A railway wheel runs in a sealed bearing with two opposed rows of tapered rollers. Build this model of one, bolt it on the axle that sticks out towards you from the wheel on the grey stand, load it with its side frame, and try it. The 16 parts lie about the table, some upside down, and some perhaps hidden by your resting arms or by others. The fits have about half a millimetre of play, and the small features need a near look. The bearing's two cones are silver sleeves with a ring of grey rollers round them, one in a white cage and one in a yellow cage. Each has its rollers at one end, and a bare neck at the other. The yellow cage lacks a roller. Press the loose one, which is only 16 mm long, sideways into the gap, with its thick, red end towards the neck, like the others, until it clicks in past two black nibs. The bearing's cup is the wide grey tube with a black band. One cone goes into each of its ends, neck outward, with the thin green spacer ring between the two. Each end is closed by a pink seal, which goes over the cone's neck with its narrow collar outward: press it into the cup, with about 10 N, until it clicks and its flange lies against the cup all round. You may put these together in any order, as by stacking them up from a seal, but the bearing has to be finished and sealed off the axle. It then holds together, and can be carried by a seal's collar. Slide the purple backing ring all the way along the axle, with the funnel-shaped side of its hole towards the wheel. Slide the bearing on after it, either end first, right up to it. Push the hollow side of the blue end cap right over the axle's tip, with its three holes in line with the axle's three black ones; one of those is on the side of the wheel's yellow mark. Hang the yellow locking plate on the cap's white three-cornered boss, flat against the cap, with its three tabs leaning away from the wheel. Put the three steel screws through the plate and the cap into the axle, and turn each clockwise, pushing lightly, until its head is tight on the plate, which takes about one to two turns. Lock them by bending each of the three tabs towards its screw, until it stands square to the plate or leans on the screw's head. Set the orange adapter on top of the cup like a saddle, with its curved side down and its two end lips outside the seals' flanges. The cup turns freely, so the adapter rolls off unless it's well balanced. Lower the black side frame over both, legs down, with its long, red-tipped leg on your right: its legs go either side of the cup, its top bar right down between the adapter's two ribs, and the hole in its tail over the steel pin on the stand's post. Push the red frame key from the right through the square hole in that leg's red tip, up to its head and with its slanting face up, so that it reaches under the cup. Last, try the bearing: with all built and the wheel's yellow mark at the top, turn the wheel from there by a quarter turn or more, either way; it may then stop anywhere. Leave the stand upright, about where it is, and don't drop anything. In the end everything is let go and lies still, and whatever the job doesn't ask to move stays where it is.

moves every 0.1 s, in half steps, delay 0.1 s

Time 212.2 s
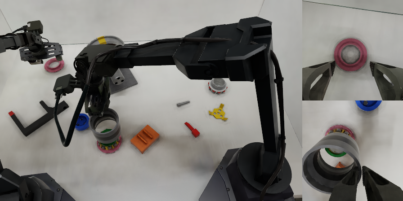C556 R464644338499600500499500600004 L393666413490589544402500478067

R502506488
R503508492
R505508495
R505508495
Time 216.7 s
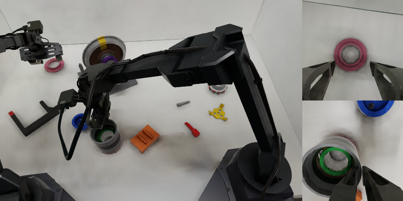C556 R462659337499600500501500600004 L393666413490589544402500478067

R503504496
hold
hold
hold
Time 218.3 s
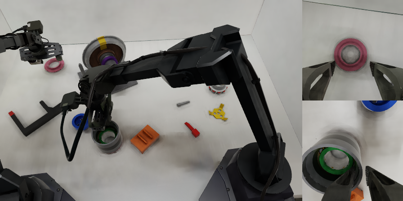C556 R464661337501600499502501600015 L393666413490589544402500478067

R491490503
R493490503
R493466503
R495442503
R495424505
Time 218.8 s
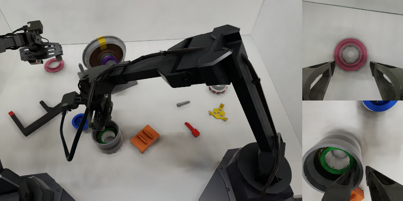C556 R464660336502600499502501600015 L393666413490589544402500478067

R491420507
R489442506503500507500
R489464504
R491476505
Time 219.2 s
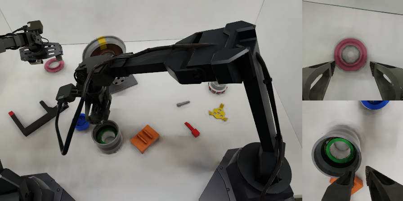C556 R464651336502600499502501600015 L393666413490589544402500478067

R491480507
R489480504
R491480505
R491484505
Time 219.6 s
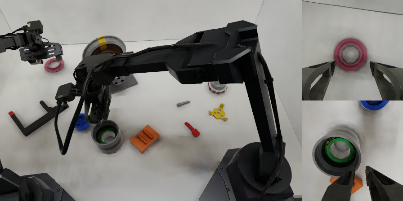C556 R464650337501600499502501600015 L393666413490589544402500478067

R495490503
hold
hold
hold
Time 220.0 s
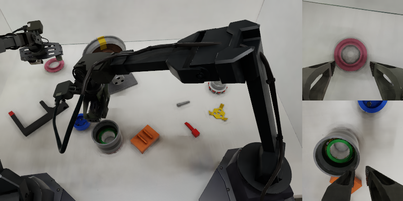C556 R463649337500600500502500600015 L393666413490589544402500478067

hold
R506500513500502500540
R513502522500502500540
R528506545500506500536
R545508565500508498516
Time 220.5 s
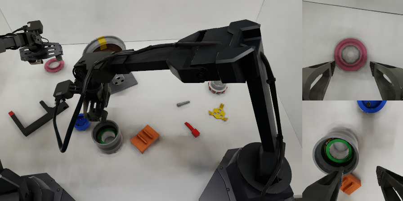C556 R464648339499600500501500600058 L393666413490589544402500478067

R546512558498510498506
R554514557498510498500
R556514555498508498500
R562516560498508498500
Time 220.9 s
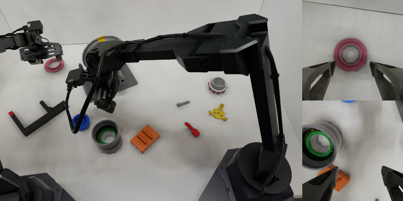C556 R470649350498600500506500600064 L393666413490589544402500478067

R550514544498508498500
R553514540498508498500
R558516541499508496500
R569518551499508496500
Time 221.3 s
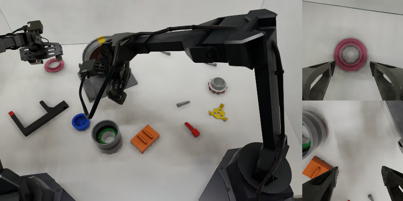C556 R478649358498600501510500600064 L393666413490589544402500478067

R556516541497508495500
R557514537496508497500
R562516534498508498500
R574520544498510498500
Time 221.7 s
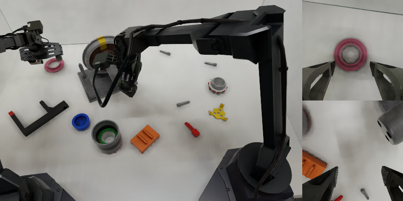C556 R485650365498600501513500599064 L393666413490589544402500478067

R560516533498508498500
R562516530496508497500
R566518528496508497500
R578518534496510497500
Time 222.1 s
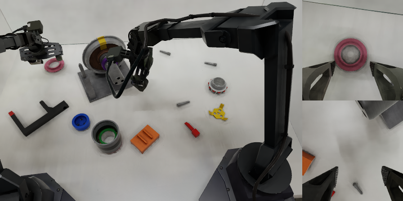C556 R494651372498600501517499599064 L393666413490589544402500478067

R563516526497508495500
R563516522496508497500
R568518518496508497500
R581518525496510497500
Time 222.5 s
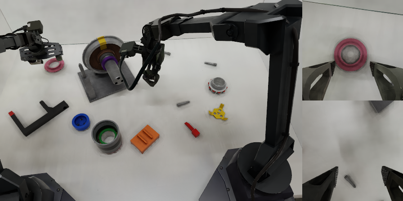C556 R504652378498600501521499598064 L393666413490589544402500478067

R566518518496508497500
R567518514496508497500
R571520511496508497500
R585520513496510497500
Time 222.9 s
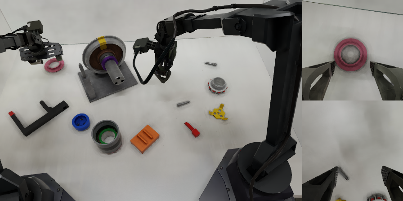C556 R514653383498600501525499597064 L393666413490589544402500478067

R567518510496508497500
R568518506496508497500
R572520503496508497500
R588520505496510497500
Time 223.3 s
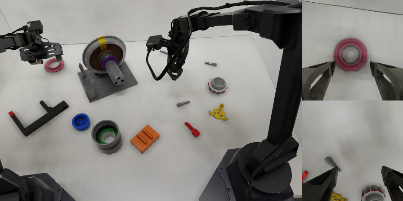C556 R525654386498600502529499596064 L393666413490589544402500478067

R568518502494508497500
R569518498496508497500
R574520493494508497500
R588522495494510497500
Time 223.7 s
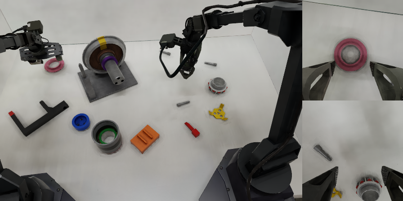C556 R536655389499600502533498594064 L393666413490589544402500478067

R570520494494508499500
R568520490496508499500
R571518485496508499500
R579520484494510497500
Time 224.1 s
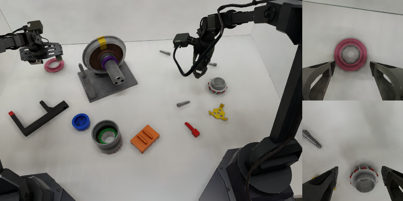C556 R547656390499600503537498593064 L393666413490589544402500478067

R567518486494510497500
R555520482494508499500
R545520481494504499500
R542518478494504499500
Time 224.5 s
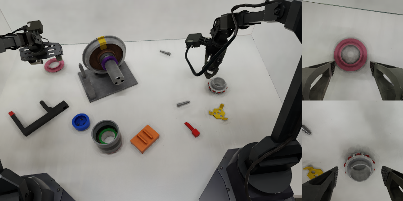C556 R558657390499600503541498591064 L393666413490589544402500478067

R540516480494506499500
R533516481494506499500
R527516482494504499500
R521516483
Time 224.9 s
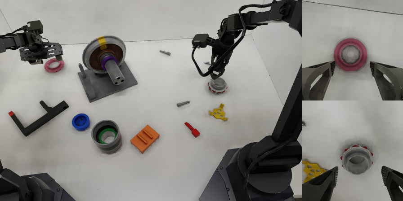C556 R563657389500600503543498590064 L393666413490589544402500478067

R519518481494502499500
R521518479494502501500
R525518480494504501500
R521518479494504499500
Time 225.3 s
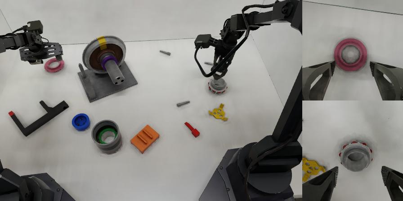C556 R565657389499600503543498590064 L393666413490589544402500478067

R515516482494504499500
R509516483
R507514483
R507514483
R507516483494502499500
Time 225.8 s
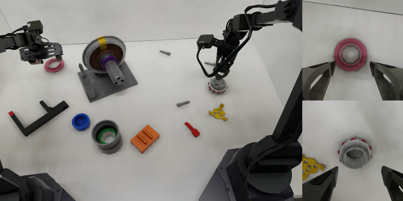C556 R566657389500600502544498590064 L393666413490589544402500478067

R506512487
R503512490
R501508494
R501508494
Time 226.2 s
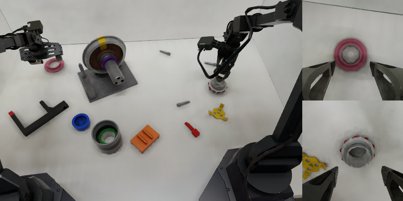C556 R567658387500600501544499590064 L393666413490589544402500478067

R501506496
R500504498
R500504498
hold
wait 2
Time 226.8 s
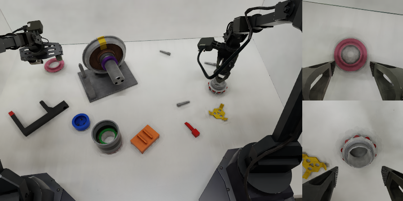C556 R567659387500600500545500589064 L393666413490589544402500478067

hold
R500508500
R500518502
R500532502
R500536502
R498534502
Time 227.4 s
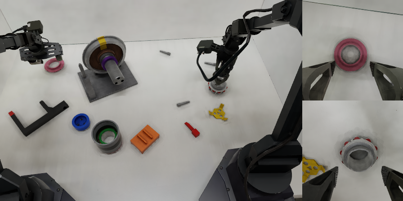C556 R567663387500600500545500589064 L393666413490589544402500478067

R500528502
R500524500
R500520500
R500516500
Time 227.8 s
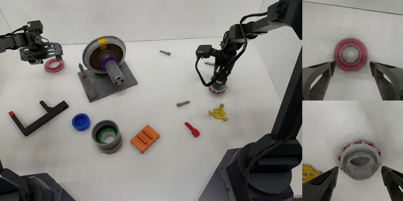C556 R567668387500600500545500589064 L393666413490589544402500478067

R500514502
R500514502
R500516500
R502510502
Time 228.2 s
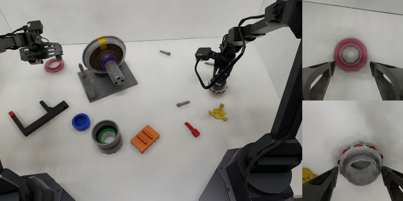C556 R567671387500600500545500589064 L393666413490589544402500478067

R500502502
hold
hold
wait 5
R500498502500500502460
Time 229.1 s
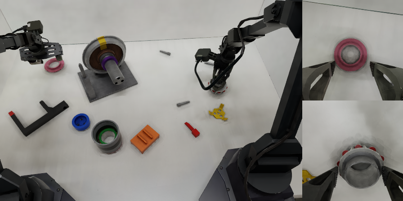C556 R567672387500600500545500589064 L393666413490589544402500478067

R500498502500500500460
R500498500500500500460
R500498502502500500460
R500500502500500500460
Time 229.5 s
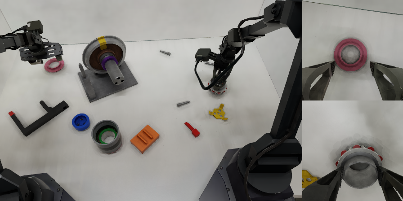C556 R567672387500600500545500589050 L393666413490589544402500478067

R500500500500500500460
R500480500
R502464500
R500448502
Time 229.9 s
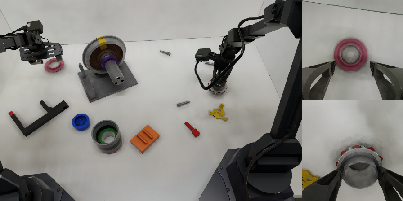C556 R567671386500600499545501589050 L393666413490589544402500478067

R501442504
R499456506
R501474508
R499484508
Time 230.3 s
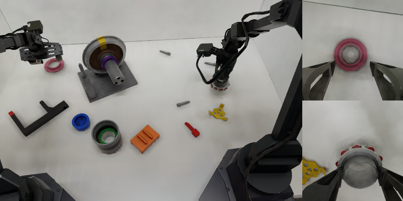C556 R567665385500600499545501589050 L393666413490589544402500478067

R500486510
R498486510
R498486510
R498488510
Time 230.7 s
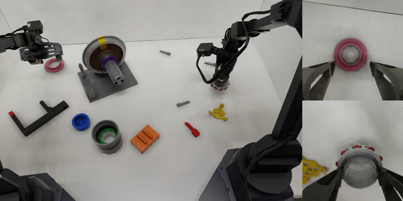C556 R567664386500600499545501589050 L393666413490589544402500478067

R499494508
R499496504
R499496504
hold
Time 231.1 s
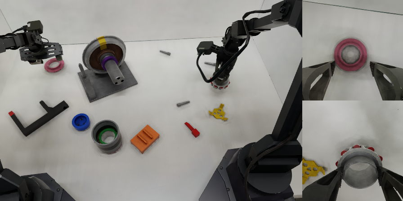C556 R567663387500600500545500589050 L393666413490589544402500478067

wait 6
R486498502500504500490
R471496502500508500490
R445496502500514502490
R425492503500516502490
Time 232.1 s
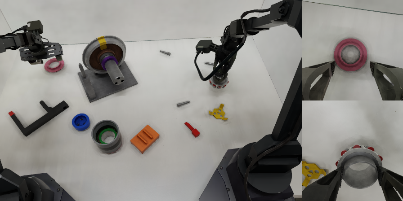C556 R564662387500600501551500586050 L393666413490589544402500478067

R425492501500514502490
R424492496500516502490
R422492494498520502490
R416492493498520502490
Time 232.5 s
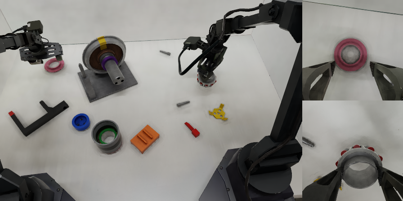C556 R552661387499600501559500581050 L393666413490589544402500478067

R438496495498512500490
R437498488498514500490
R432500484498518500490
R418498481498518502490
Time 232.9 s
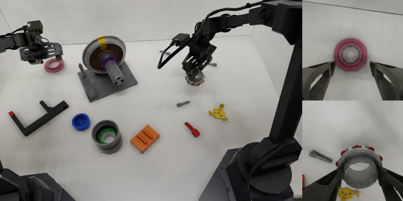C556 R539658386499600501570500571050 L393666413490589544402500478067

R436500484498512500490
R439502479498514500490
R437502476496518499490
R423500472496518499490
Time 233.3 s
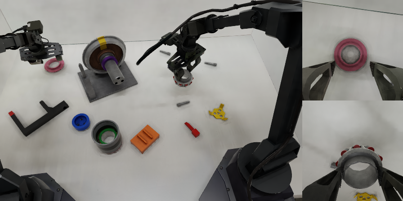C556 R529657384498600501576500565050 L393666413490589544402500478067

R439502477496510499490
R439504473498512500490
R438504468496518499490
R425502462496518499490
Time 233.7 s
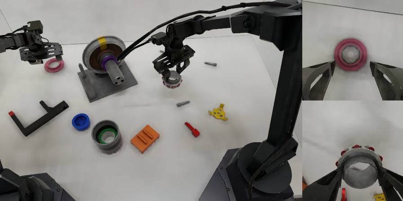C556 R518654380498600501583501556050 L393666413490589544402500478067

R442504469496512499490
R444506467496512497490
R443504463496518497490
R432502455498518500490
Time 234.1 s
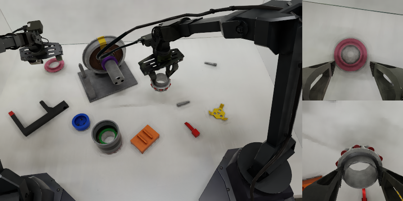C556 R508653375498600501589501546050 L393666413490589544402500478067

R447506464498510498490
R447504462498512498490
R446504457496516497490
R437504448496518497490
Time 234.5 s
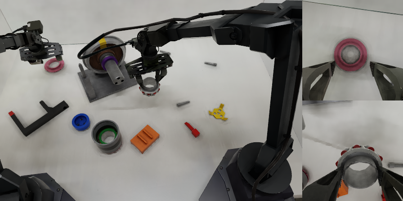C556 R498651369498600501593502537050 L393666413490589544402500478067

R452506458498510498490
R454504455498512498490
R453504452496516497490
R442500443496518497490
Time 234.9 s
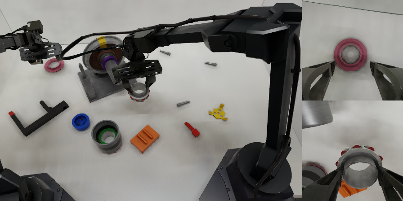C556 R488649360498600501597502525050 L393666413490589544402500478067

R455504453498510498490
R457506451498510498490
R457504449498516498490
R449502438498518498490
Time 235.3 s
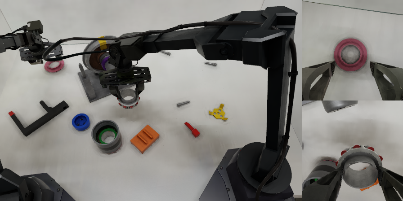C556 R480648353498600500599502517050 L393666413490589544402500478067

R459504447498512498490
R464506446498512498490
R462504444498516498490
R459502435498516498490
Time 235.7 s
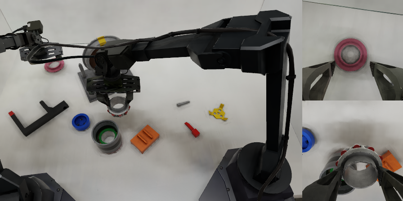C556 R473646344498600500600502506050 L393666413490589544402500478067

R466504444498510498490
R473508449499508496490
R480506460499510496490
R481508463499510496490
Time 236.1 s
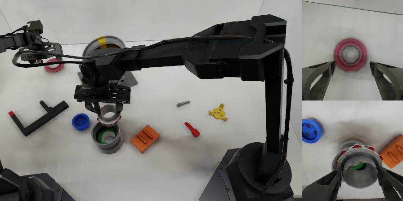C556 R467644334498600500600502496050 L393666413490589544402500478067

R483508467500506498490
R488510474500506498490
R491510478
R494510485
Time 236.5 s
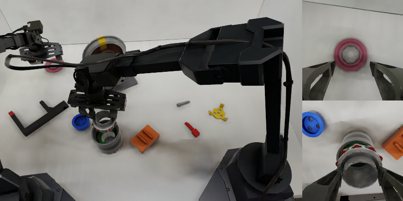C556 R465644329498600500600502492050 L393666413490589544402500478067

R494510485501502496490
R494510485
R493510481499502496490
R493512483499502496490
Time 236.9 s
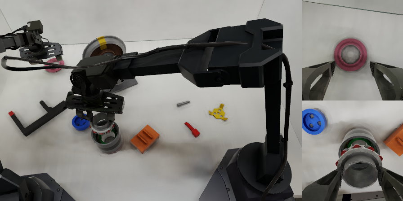C556 R463643327498600500600502490050 L393666413490589544402500478067

R496512487
R499512494
R501512496
R501512496
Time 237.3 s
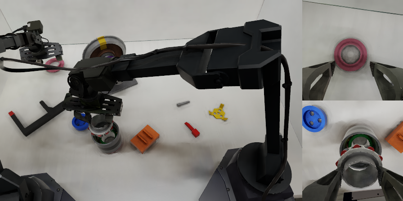C556 R463643326498600500599502489050 L393666413490589544402500478067

R499514496
R499512496
R500508498
R500508498
hold
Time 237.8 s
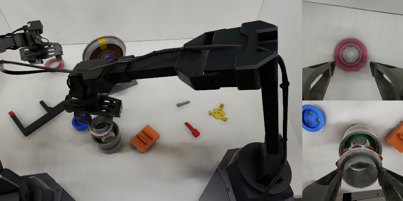C556 R463644325499600500599501489050 L393666413490589544402500478067

hold
hold
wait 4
R502510502
R504520503
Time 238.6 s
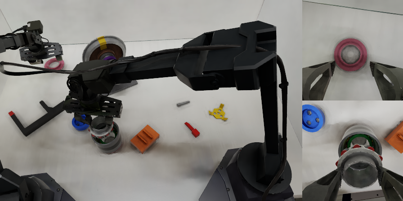C556 R463645325500600500599500490050 L393666413490589544402500478067

R507528505
R512534504
R512524504
R512516504
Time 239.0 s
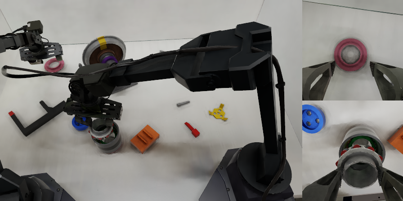C556 R462648325499600500599501490050 L393666413490589544402500478067

R512510504
R510508503
R512514504
R510520502
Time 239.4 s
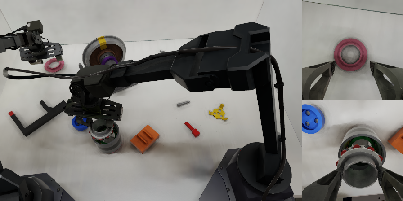C556 R462649325499600500599501490050 L393666413490589544402500478067

R508528503
R507532505
R507534505
R507522505
